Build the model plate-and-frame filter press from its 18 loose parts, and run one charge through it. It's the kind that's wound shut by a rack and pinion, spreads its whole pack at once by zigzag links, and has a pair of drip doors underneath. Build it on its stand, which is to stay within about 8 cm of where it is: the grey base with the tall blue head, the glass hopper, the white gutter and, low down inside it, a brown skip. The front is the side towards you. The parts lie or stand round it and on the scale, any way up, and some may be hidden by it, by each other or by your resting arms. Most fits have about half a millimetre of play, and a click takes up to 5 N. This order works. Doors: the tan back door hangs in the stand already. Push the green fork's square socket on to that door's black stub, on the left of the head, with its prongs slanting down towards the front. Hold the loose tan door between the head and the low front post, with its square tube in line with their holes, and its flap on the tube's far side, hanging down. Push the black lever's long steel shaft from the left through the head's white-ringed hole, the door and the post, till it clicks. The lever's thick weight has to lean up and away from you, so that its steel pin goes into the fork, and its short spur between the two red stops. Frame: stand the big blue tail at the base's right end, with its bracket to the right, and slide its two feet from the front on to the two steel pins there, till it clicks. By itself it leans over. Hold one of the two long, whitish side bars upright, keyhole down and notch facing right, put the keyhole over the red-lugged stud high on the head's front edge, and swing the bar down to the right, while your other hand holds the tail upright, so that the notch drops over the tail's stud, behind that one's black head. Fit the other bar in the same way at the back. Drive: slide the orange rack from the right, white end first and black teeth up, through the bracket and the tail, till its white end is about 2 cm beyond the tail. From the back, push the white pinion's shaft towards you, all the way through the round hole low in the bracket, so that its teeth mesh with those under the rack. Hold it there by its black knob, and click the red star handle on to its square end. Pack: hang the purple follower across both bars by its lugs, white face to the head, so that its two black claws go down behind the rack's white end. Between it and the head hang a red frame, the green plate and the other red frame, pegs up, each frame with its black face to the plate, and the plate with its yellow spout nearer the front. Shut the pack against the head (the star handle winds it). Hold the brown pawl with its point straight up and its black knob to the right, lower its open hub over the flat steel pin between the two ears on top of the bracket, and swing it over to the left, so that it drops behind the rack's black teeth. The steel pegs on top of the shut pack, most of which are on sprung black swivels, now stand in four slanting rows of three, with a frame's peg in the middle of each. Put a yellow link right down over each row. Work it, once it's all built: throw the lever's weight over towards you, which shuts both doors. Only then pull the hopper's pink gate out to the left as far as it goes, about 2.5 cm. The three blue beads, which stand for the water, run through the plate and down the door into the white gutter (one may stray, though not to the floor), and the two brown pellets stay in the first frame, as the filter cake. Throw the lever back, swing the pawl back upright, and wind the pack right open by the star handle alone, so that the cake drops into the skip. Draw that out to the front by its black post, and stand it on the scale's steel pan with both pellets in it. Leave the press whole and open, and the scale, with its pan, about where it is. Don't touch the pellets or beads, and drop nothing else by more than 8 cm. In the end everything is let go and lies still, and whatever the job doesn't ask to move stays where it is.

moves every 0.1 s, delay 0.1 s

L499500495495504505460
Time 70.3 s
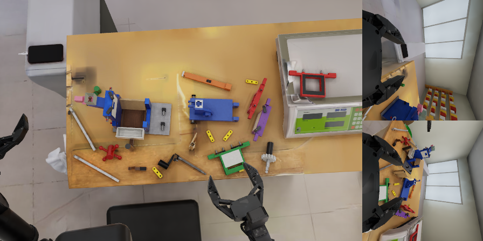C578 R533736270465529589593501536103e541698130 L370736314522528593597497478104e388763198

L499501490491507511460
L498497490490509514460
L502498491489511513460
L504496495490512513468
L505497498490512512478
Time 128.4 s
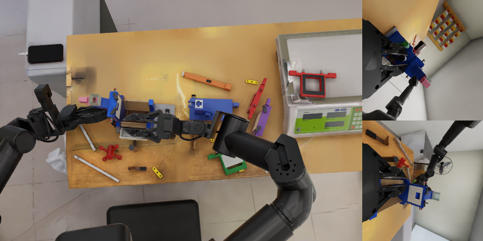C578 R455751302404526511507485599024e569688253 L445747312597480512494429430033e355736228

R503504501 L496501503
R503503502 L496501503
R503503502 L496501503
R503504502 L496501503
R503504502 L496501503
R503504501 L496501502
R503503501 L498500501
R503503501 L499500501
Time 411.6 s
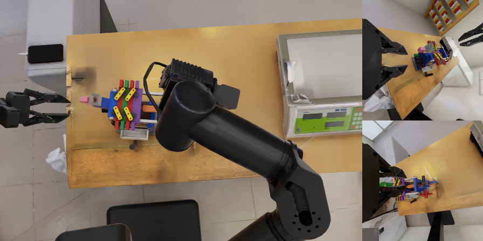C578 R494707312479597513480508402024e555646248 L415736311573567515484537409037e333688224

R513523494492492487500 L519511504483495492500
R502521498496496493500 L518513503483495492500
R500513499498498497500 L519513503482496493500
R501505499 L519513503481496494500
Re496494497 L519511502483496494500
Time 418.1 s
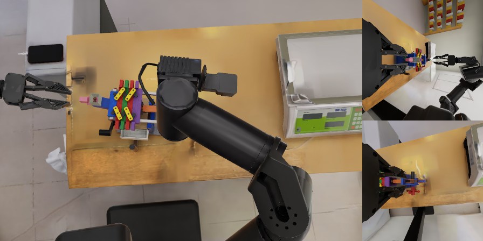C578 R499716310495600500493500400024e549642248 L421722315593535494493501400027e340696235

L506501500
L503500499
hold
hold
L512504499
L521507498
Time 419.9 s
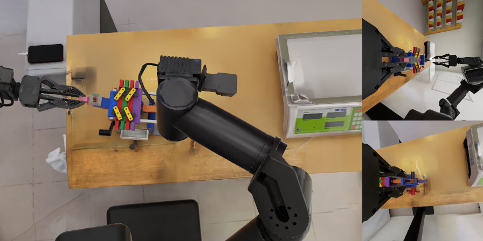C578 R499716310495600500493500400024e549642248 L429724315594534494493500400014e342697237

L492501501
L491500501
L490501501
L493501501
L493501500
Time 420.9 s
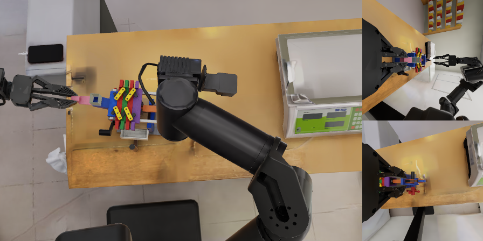C578 R499716310495600500493500400024e549642248 L424724315594534494493500400014e341697236

L498501500
L498501500
L497501500
L497501500
L498501500
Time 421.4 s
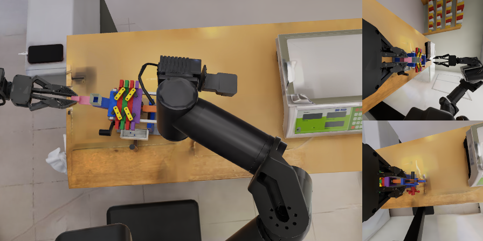C578 R499716310495600500493500400024e549642248 L424724315594534494493500400014e341697236

L498501500
L497501500
L497501500
L498501500
L498501500
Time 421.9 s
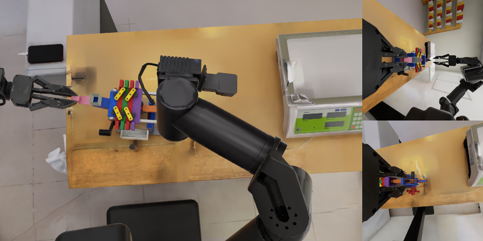C578 R499716310495600500493500400024e549642248 L424724315594534494493500400014e341697236

L497501500
L497501500
L498501500
L498501500
L497501500
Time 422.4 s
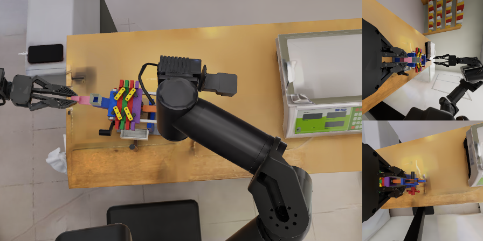C578 R499716310495600500493500400024e549642248 L424724315594534494493500400014e341697236

L497501500
L498501500
L498501500
L497501500
L497501500
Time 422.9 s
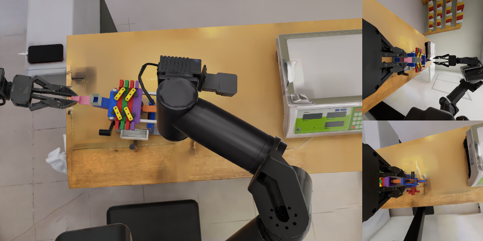C578 R499716310495600500493500400024e549642248 L424724315594534494493500400014e341697236

L498501500
L498501500
L497501500
L497501500
L498501500
L498501500
L497501500
L499500500500500500514
L500500500500500500513
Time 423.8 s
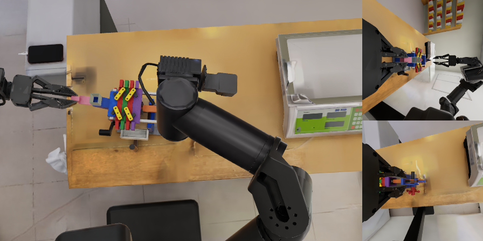C578 R499716310495600500493500400024e549642248 L424724315594534494493500400014e341697236

L500500500500500500511
hold
hold
hold
L489497501
L479493502
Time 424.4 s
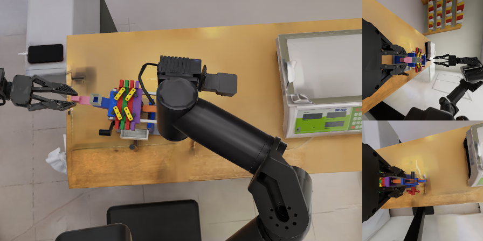C578 R499716310495600500493500400024e549642248 L424724315594534493493500400025e341697236

L473495499504501500500
L473498494508502500500
L486513485509502500513
L500524479508502499513
L507527476506503499510
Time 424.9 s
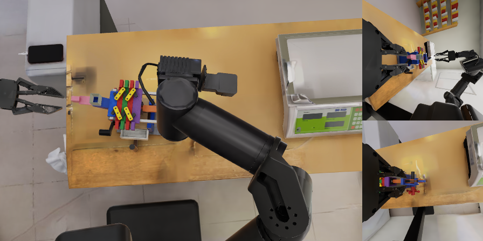C578 R499716310495600500493500400024e549642248 L415725311594534495490511401031e338698231

L510528477503502500500
L513527478
L514526478501501500500
L516524481
L517521484
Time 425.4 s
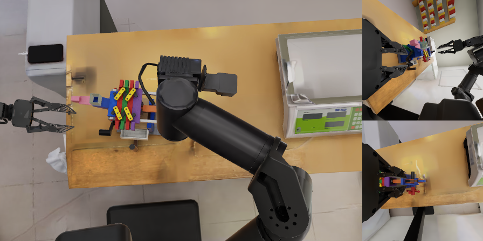C578 R499716310495600500493500400024e549642248 L421738301594534494488517402038e335702225

L516517486e500510495
L512514489e500510496
L508510492
L508508495
L508505498
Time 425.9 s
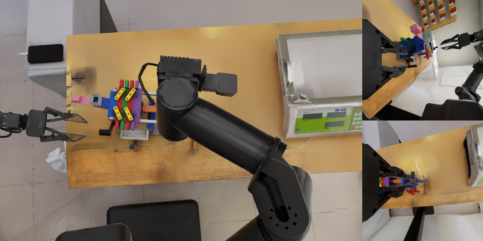C578 R499716310495600500493500400024e549642248 L427745296594534494488517402038e335705224

L509504498
L509504497
L508504498
L508504498
L508504498
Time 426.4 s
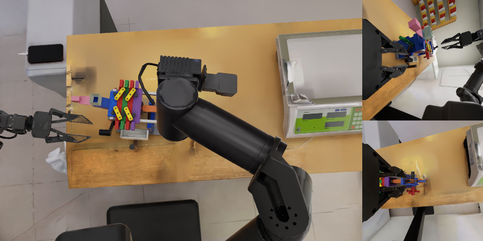C578 R499716310495600500493500400024e549642248 L431746296594534494488517402038e336706224

L506503498
L503502498
L502502499
L501502499
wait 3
L511505499
L522509499
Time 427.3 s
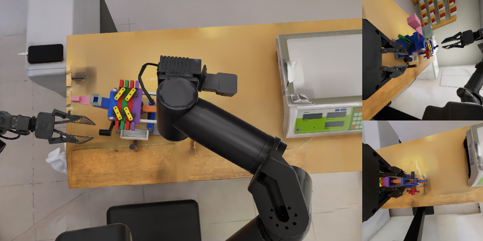C578 R499716310495600500493500400024e549642248 L433747295594534494488517402038e336707225

L522508497
L516506497
L508499503496499501488
L504493507494498501488
L502487512494498500491
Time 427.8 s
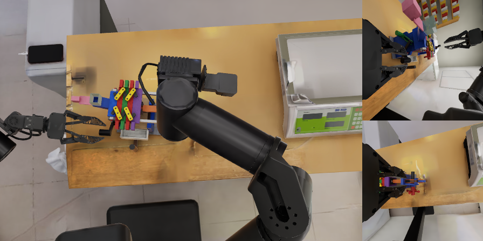C578 R499716310495600500493500400024e549642248 L440750296594535494489513401033e338708228

L502488513494498500500
L502490516495498500500
L501492516495498500500
L501494517494497501500
L502496516494497501500
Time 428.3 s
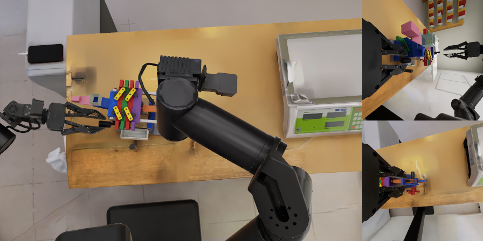C578 R499716310495600500493500400024e549642248 L441747302594535494493501400027e340707232

L502497516495498500500
L502499515495498500500
L502501514494498500500
L502501511495499500500e508507508
L502501509497499500500e507507506
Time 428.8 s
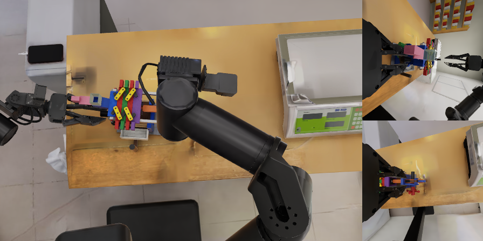C578 R499716310495600500493500400024e549642248 L441748309593535494497491400027e344707237

L502501505
L501503503498500499500
L501503504497499500500
L501504505496499500500
L502503505496499500500
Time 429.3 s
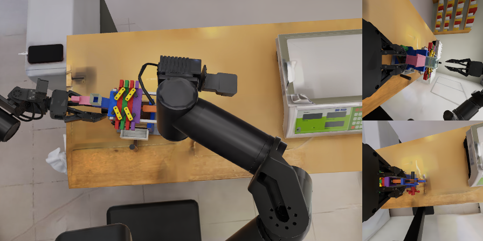C578 R499716310495600500493500400024e549642248 L441749312593535495499487401027e346709239

L502501503
hold
hold
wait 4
R500513501
R499525501
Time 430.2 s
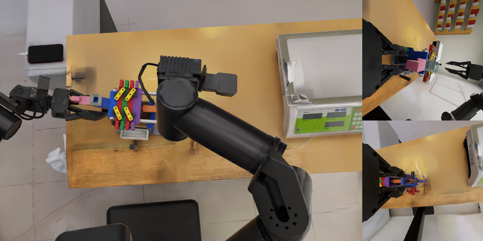C578 R499717310495600501493501400024e549642249 L442750313594535494500483401027e347709240

R499525498
R499518498
R499508500500500500485
R500503499500500500485
R500501500500500500488
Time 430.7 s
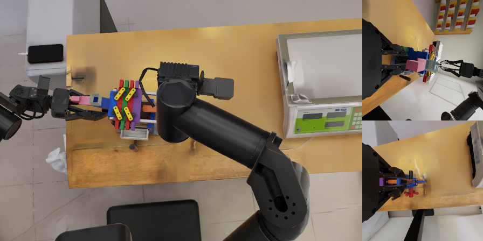C578 R499725310495600501493500400017e550645251 L442750313594535494500483401027e347709240

hold
hold
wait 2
R505496499500500503500
R509493499500500506500
R513491499501501508500
